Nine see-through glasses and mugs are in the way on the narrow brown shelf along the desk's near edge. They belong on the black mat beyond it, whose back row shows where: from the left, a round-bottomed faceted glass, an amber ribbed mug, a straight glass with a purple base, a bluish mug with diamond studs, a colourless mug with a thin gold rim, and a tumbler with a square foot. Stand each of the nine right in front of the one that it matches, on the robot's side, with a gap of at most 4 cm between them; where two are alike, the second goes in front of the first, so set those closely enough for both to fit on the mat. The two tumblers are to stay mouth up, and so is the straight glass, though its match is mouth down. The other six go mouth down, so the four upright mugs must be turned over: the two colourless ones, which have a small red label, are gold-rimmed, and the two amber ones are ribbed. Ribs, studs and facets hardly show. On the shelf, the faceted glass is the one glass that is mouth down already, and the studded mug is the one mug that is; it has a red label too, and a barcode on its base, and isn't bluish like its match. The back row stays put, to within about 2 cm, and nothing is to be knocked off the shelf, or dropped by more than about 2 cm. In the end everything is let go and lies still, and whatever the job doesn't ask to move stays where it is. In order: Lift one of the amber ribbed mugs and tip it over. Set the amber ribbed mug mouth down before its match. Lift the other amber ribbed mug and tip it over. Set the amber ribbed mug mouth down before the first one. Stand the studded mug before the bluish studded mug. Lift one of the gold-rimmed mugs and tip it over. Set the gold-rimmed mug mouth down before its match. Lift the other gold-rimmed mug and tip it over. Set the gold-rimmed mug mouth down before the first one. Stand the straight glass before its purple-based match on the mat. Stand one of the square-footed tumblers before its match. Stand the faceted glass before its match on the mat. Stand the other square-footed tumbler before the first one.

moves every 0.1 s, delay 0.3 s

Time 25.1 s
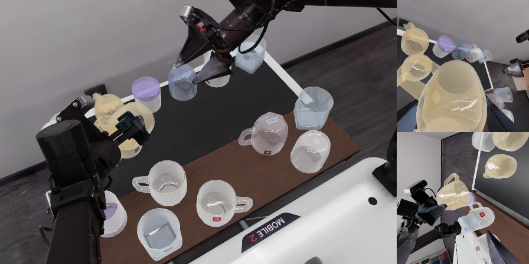C557 R495630365428550452537586535087 L466644344520551584575437520077

R537524497515491484500 L500516503482493501490
R537524496515491484500 L500516503482493502490
R538525495515491484500 L500516503482493502490
R538525495515491483500 L499516502481492502490
R538525495514491483500 L499517501481492501490
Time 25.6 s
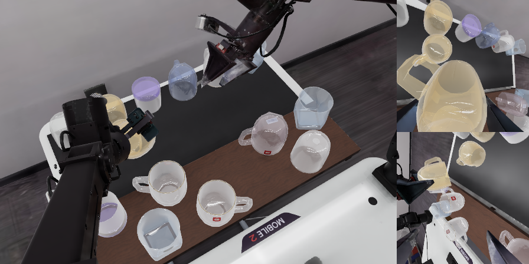C557 R509637365444573461544566561087 L467654344510577564575452546077

R539524495514491483500 L500518500481492501490
R539524496514491483500 L500518500481492502490
R539524496515491483500 L500517499481492502490
R539524496515491482500 L499517498481492502490
R528517498509494487500 L499510497488494501490
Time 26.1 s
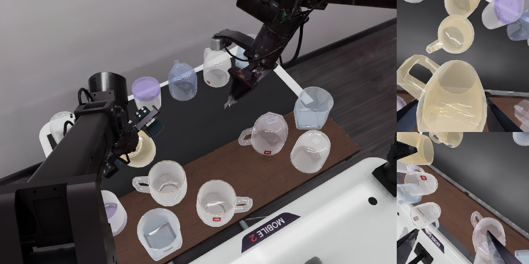C557 R523644364463590476544540581087 L467663345502593536572474565077

R526516498508495488500 L499508496490494501490
R527517497508495487500 L499506498491495502490
R526516497508495487500 L499507499492495502490
R523514499506496489500 L500507497493496501490
R521513499505496490500 L499506497495497501490
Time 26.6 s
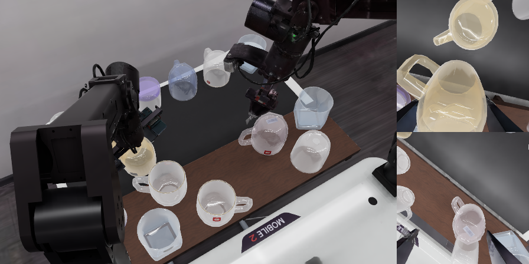C557 R534650363478597491539517591087 L467670345497599514567492574077

R520513498505497491500 L499505497496497501490
R518512498504497491500 L499504498496497501490
R515509499502498492500 L499502498497497501490
R515510499501499493500 L499500497
R516511498501499493500 L499499498
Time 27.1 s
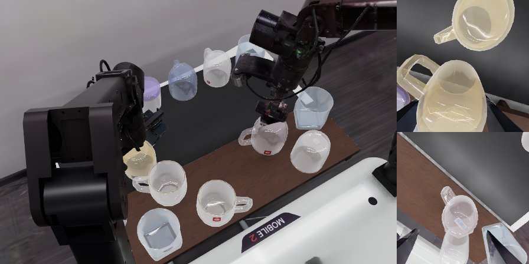C557 R539653363486599501534504594087 L467674345496600505565499576077

R516512498501499493500 L499499498
R514510498500499493500 L499499498
R512508498500499493500 L499499498
R511507499500499494500
R511507499499499494500
